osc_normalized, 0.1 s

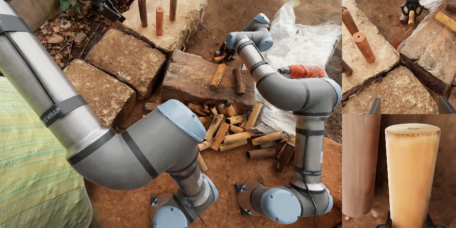R 804 -231 -26, -15 48 -87, -98 -19 6, 35. L 699 309 457, 17 -52 -84, -95 -30 0, 67. Camera 190 234 924, 29 -11 -95, -12 -99 7

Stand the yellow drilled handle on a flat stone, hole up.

[-0.027, 0.057, 0.161, 0.036, -0.053, 0.085, 1.00, 0.000, 0.000, 0.000, 0.000, 0.000, 0.000, -0.53]
